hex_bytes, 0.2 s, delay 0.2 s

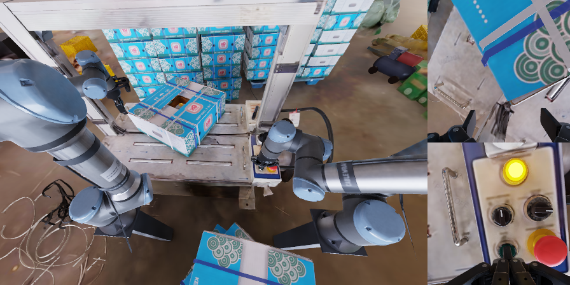R 215 693 360, 0 100 9, 98 2 -21, 0. L -542 565 683, -9 98 17, 48 19 -86, 88. Camera 757, -3 80 60, 100 4 0

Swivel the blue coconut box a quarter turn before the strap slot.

8007F97AF800800800FFF800800800800800800003
